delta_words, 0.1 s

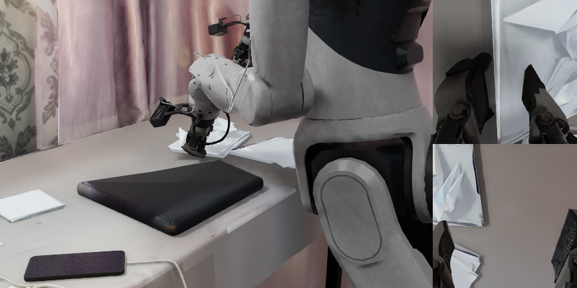R 58 286 1623, -40 91 2, 36 14 92, 88. L -48 433 1361, -15 83 54, 33 -47 82, 24. Camera 451, 0 30 96, 100 0 0

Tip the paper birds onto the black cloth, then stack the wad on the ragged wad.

R right 0 open 1 L right 1 away 2 tipaway 0 open 1
